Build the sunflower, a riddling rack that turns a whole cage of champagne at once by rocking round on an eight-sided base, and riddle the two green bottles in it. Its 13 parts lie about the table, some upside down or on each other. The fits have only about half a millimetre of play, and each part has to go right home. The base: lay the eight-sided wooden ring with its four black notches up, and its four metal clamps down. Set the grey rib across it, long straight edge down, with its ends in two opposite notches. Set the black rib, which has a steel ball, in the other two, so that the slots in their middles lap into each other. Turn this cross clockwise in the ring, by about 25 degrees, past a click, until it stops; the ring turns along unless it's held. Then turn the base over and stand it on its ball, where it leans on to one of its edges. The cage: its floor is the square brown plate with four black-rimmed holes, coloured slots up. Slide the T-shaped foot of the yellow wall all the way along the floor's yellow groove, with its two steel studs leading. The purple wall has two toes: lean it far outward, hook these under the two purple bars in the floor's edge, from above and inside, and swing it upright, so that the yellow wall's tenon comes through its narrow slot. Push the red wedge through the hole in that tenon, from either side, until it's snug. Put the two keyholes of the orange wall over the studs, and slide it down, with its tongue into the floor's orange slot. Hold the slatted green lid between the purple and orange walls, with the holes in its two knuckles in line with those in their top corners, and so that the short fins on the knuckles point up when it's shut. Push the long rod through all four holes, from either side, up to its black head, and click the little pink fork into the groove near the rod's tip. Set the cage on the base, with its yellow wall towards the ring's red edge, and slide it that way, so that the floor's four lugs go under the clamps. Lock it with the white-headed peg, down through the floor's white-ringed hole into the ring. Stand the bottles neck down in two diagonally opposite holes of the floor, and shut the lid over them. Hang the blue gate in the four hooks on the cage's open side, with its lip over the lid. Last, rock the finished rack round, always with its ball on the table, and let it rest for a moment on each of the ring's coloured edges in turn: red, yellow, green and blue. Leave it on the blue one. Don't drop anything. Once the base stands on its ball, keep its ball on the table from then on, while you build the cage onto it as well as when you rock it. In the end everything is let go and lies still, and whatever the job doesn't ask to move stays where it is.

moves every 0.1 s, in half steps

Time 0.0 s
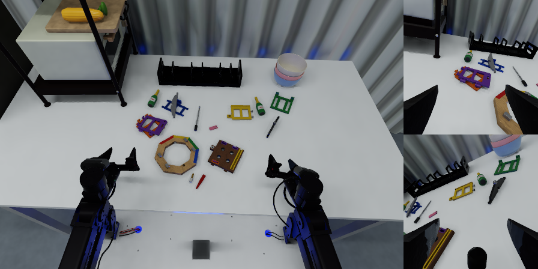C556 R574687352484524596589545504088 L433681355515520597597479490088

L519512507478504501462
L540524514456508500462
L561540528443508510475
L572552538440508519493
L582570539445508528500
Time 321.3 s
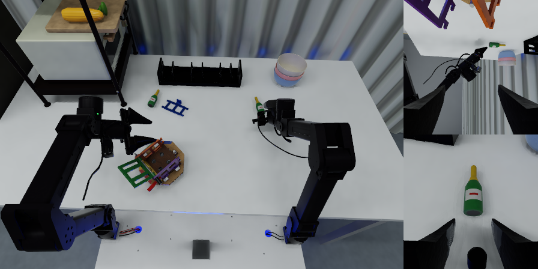C556 R573704415486565575598500518047 L465654356586544527469502595069

hold
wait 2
R498510514
R495518525
R495520525
R493516521500502500500
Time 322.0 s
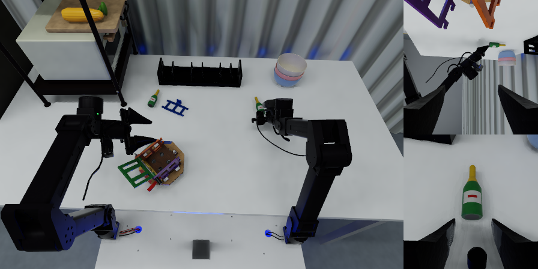C556 R573706418487565575598500517047 L465654356586544527469502595069

R493512521
R493512519
R496512515
R496510515
R494510515
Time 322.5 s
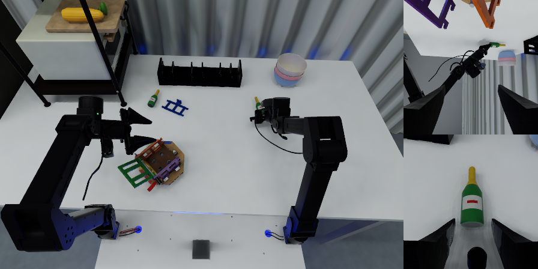C556 R572709421488565575599500517047 L465654356586544527469502595069

R494510515
R494510513
R497508508
R497504505
R496502503
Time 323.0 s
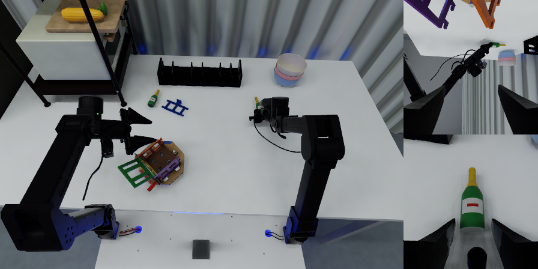C556 R572710423488565575599500517047 L465654356586544527469502595069

R496502503
R496502503
R496502503
hold
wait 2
R500500500500500500460
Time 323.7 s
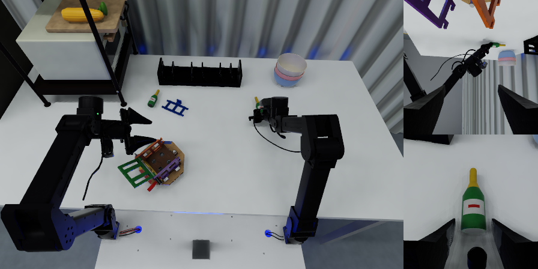C556 R571710423487565575599500517041 L465654356586544527469502595069

R500500500500500500460
R500502500500500500466
R500502500500500500469
R500500500500500500469
R500500500500500500469
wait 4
R501478496 L499510518480494505500
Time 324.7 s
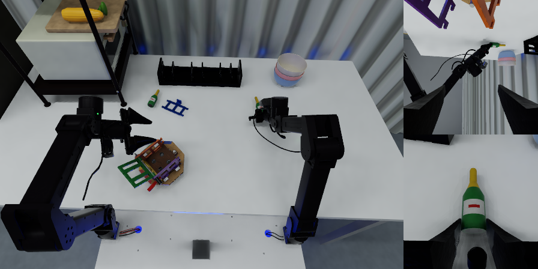C556 R571710423487565575599500517032 L465654357586544527469503595069

R501456492 L495520537459486508500
R502432471 L491544554432476516500
R502416455 L488558558414470520500
R466414434497504519490 L488572554407466525500
R430420423489508534490 L486578546406464532500
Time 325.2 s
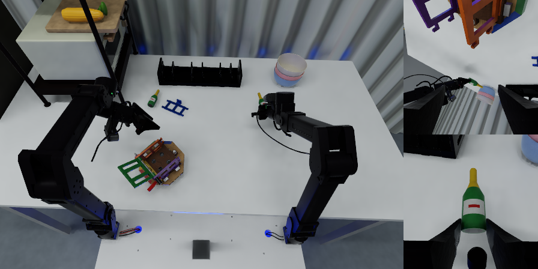C556 R569694414486565575599505515032 L463664371574566512449544574069

R387432431479510551490 L485586536406464538500
R365444444472514561490 L482592529409464541500
R357452448467518563490 L480596515411466545500
R357450446462520562490 L478594505414468549500
R362448441460522558490 L481574495432476544500
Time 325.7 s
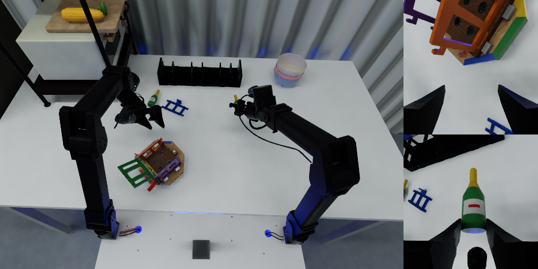C556 R537681402464569562588548497032 L461684380550584479420554525069

R367450434456524557490 L482556486447482536500
R372452423451526551490 L488528484469490521500
R375454417448526548490 L492512485483494510500
R382456408445526542490 L496504486490498503500
R387462403441526539490 L496502488492498503500
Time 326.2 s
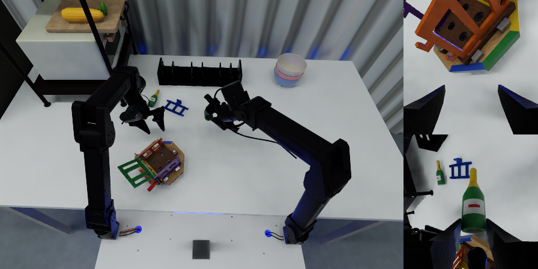C556 R506670383447573544562568461032 L459690380542585469413548512069

R396462394438528535490 L496502488492500503500
R399464389438530531490 L496502488492500503500
R406466380435530523490 L499502490494500501500
R410468377434530519490 L499504494
R412482377433530514490
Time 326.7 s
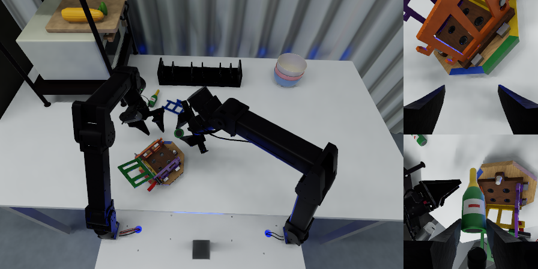C556 R481662357438576520536550422032 L459690379541585467412547511069

R408494382435532509490
R410530434454522504490
R413560486472514502490
R437562513488508500490
R457546510
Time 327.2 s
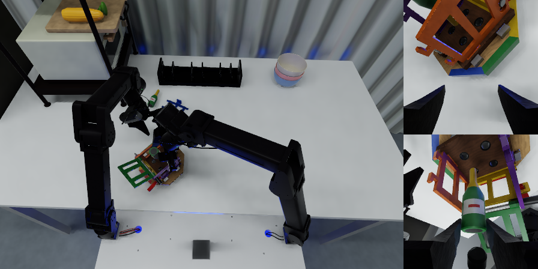C556 R462672346439579507525527407032 L459690378541585466412547511069

R467524497501500506490
R469522494503500506490
R483518496
R496510499
R502502502
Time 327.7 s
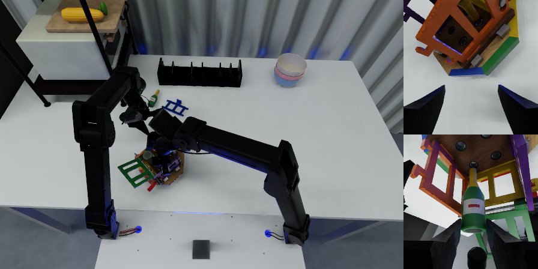C556 R457676345437577508524529407032 L459690378541585466412547511069

R503500504
R503502504
R502502502
R502500502
hold
R502508502
R502514502
R500514502
R499510504
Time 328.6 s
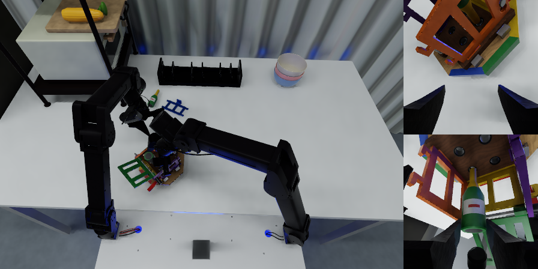C556 R457678346437577508524529407032 L459690378542585466412547511069

R499512504
R499514506
R498510502
R500506502
hold
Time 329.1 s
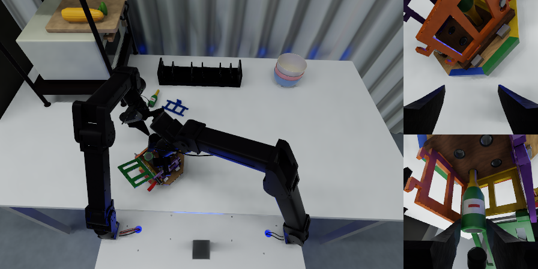C556 R457680346437577508524529407032 L459690378542585466412547511069

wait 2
R501512504
R501518506498500498490
R501520508
R501512504
R500510502
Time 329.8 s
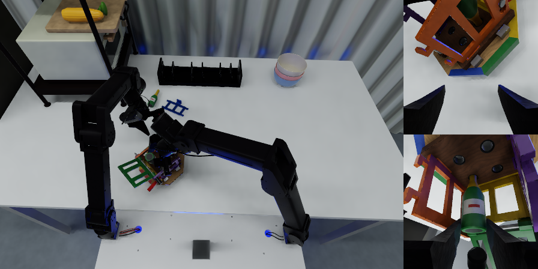C556 R457683347437578507524528407032 L459690378542585466412547511069

R501514504
R501516504
R501516504
R500510502
R500506500
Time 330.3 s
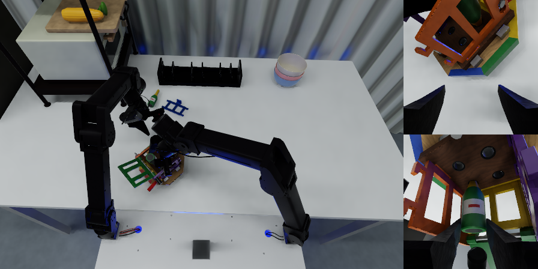C556 R457685348437578507524528407032 L459690378542585466412547511069

hold
hold
R500502500500498500514 L501486520514508498479
R500500500500498500509 L502474540527516494479
R500500500500500500507 L496492557549538491487
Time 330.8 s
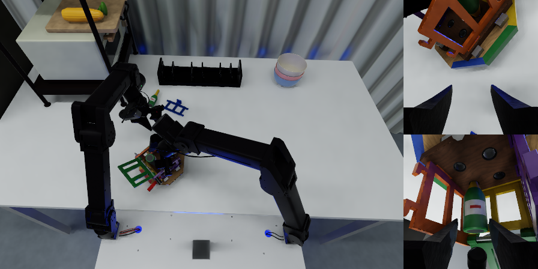C556 R457685349437578508524528407040 L459687383542586473415548521050

L491520564565558489500
L488536570574570492500
L486534573578574495500
L486532573579576501500
L486530573579578505500
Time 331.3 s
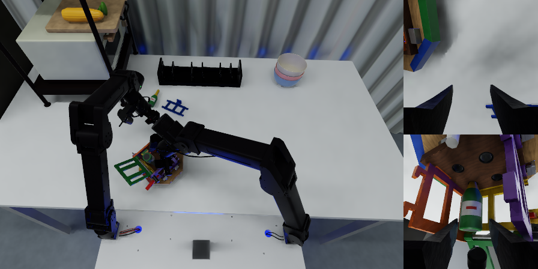C556 R457685349437577508524528407040 L457696395541591498446526580049

R516484496 L484526573578578511500
R529468494 L482522571579578515500
R540456494 L482516569578576521500
R538452499 L482512569579576527500
R526474500 L479506568579574533500
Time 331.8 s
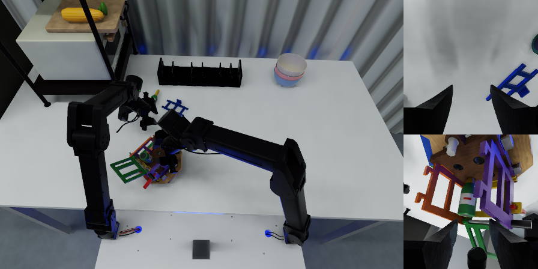C556 R462678348437577508523528407040 L454703407538590523501475597049

R514494498 L477502568580572535500
R506500499 L477494564579570541500
R504498499 L476490562579570545500
R502496500 L478484558578568552500
R502496500 L476478558578564554500
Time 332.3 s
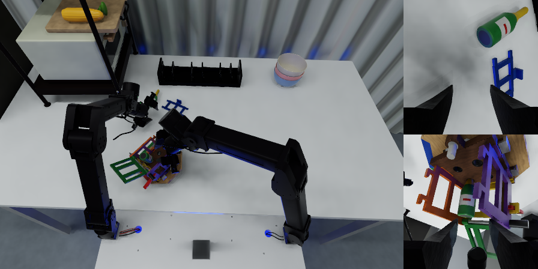C556 R463678348437578508523528407040 L450706415534581549557441557049

R504496499 L475472552577560558500
R502496500 L475466550577558562500
R502498502 L474462544578554568500
L473458540577550570500
L472456532575546574500
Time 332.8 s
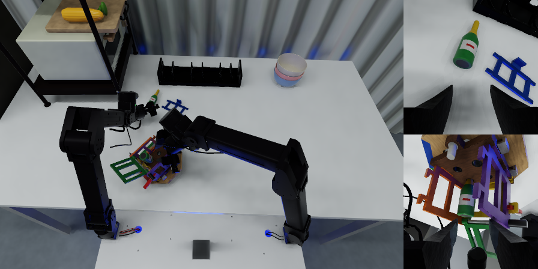C556 R464678347437578507524528407040 L445705420528564572593463497049

L472454528575542576500
L481478523558528556500
L487500520542516537500
L494502515523506517500
L496486513515500508500
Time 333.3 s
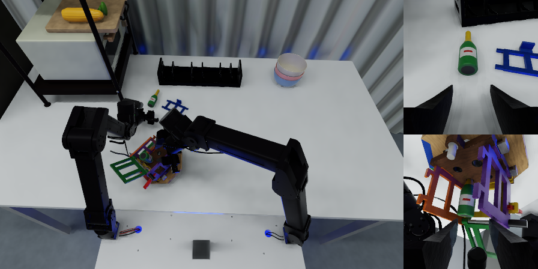C556 R464678347437578507524528407040 L442708422524551582596497473049

L496472515512498502500
L498476512512498502500
L500478512510500503500
L498476512510500503500
L499482508508500501500
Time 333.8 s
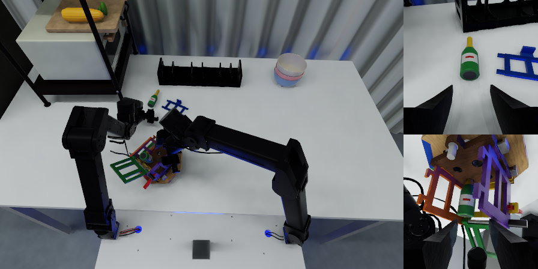C556 R464678347437578507524528407040 L442706423524548584596499473049

L499488506
L499494504
hold
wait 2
L502508516
L506514529
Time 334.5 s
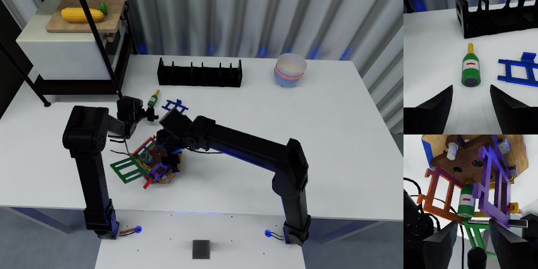C556 R464678347437578507524528407040 L442705426524546586596500474049

L506516525
L509518519
L509518519
L508518517
L506516511
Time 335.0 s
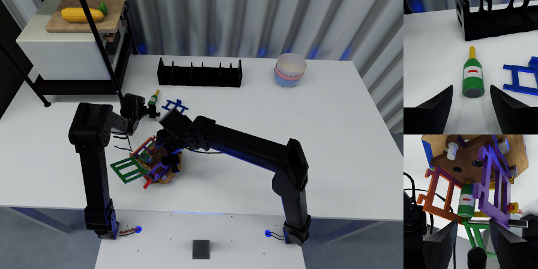C556 R464678347437578507524528407040 L443707431523545586596500474049

L505516509
L507518509
L508518511
L507516509
L505512503
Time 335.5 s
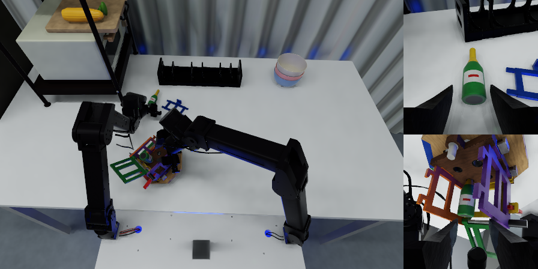C556 R464678347437578507524528407040 L443708434523545586596500474049

L504512497
L504510497
L504510497
L504510497
L504508497
L502504498
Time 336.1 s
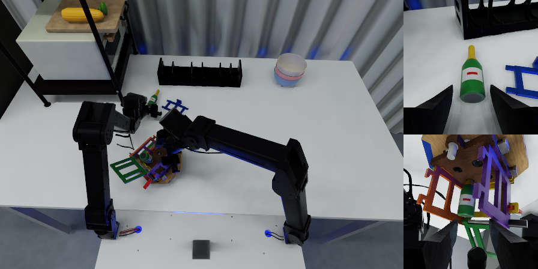C556 R464678347437578507524528407040 L444709434524546585596500473049

hold
hold
L500502500498500500460
L500502500498500500460
L500500500500500500465
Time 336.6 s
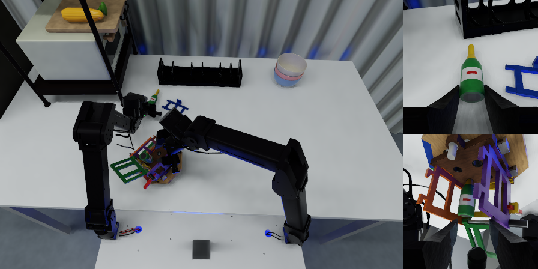C556 R464678348437578507524528407040 L444710434524547585596500473031

L500500500500500500470
L500500500500500500470
L500500500500500500470
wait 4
R512486486509476505530 L502476500
R526470472518454512530 L504454499498500498490
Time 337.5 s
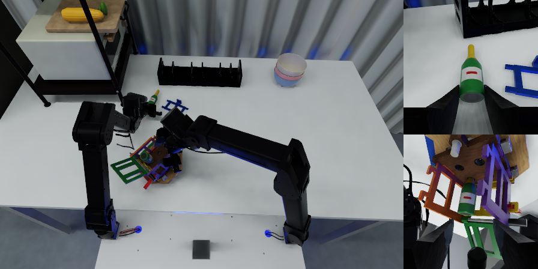C556 R465676347435576505530532410059 L444709433523548584596499474031

R544468451531430522519 L521428491488500490490
R550476440541416531500 L536406485485500482490
R555504434550414537500 L574420449461496467490
R557528433553416543500 L602440419441492454490
R545534445544436536500 L607456388427486452490
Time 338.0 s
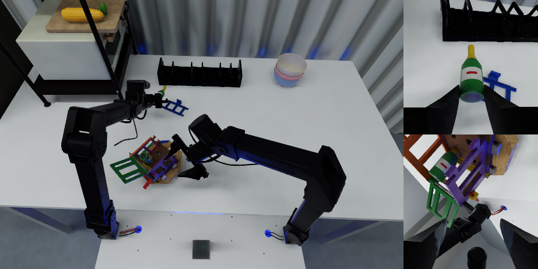C556 R479677333423561483561564452069 L458691423532563571594473481031

R533522459535452531500 L597458375425484456490
R513504478521474521500 L572456365426478466490
R503496492510488511500 L561452360429476472490
R497494496505496505500 L548448352430472480490
R499496496 L537444349433472483490
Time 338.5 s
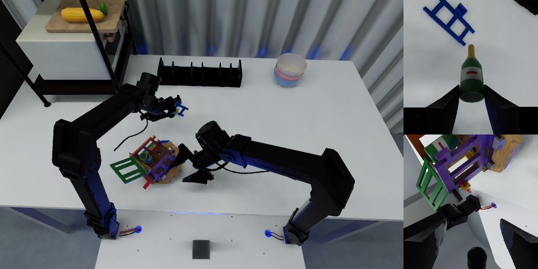C556 R482679330419555478559575470069 L475680393540585536586452519031

R499498496 L522444345436470491490
L512444345437470495490
L498446343439470501490
L489446340440468504490
L483472363450472507490
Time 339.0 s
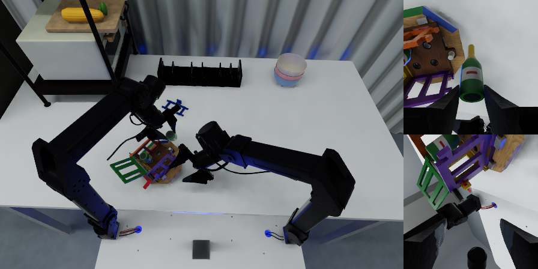C556 R482678329419554478559575470069 L477668358537593503576468556031

L482498385459478508490
L478526430477486505490
L478534461490494501490
L479534477
L480528485501500496490
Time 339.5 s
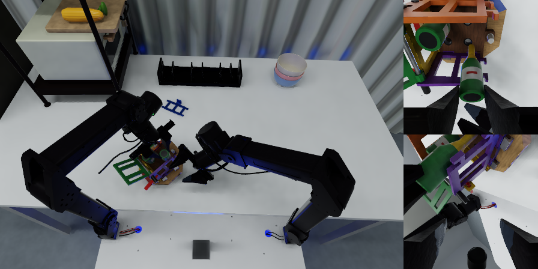C556 R482678329419554478559575470069 L472675346534594493572479566031

L488512488
L495500493
L499494496
L499494496
L499494496
L499494496
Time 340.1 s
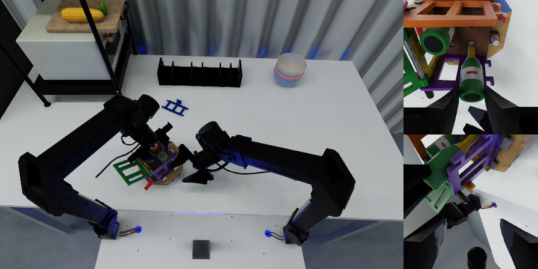C556 R482678329419554478559575470069 L471676345535594493572478566031

L499494496
L499496496
hold
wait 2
L496500501498502498490
L492498501497502494490
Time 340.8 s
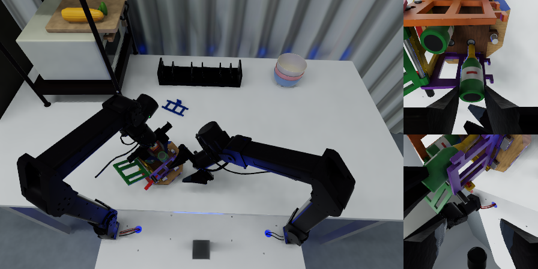C556 R482678329419554478559575470069 L470676345536593493572477566031

L490500503497502492490
L492500503497502492490
L492500503497502492490
L492502501495502493490
L492502501495502493490
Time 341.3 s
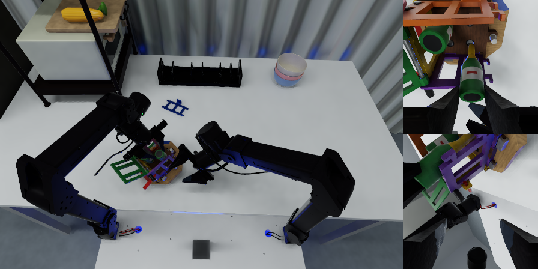C556 R482678329419554478559575470069 L468675346542590491571474566031

L494502501495502493490
L492502501495502493490
L492502501495504493490
L492502501495504493490
L492502501497502492490
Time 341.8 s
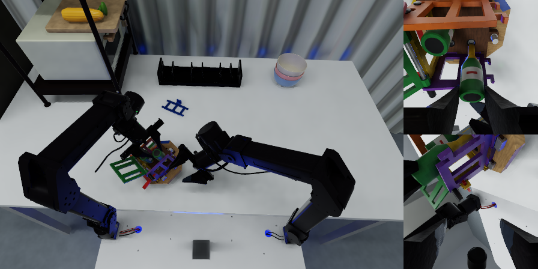C556 R482678329419554478559575470069 L466675347547588488570472566031

L492500503497502492490
L490500503495502493490
L490500503495502493490
L492500503497502492490
L496500501
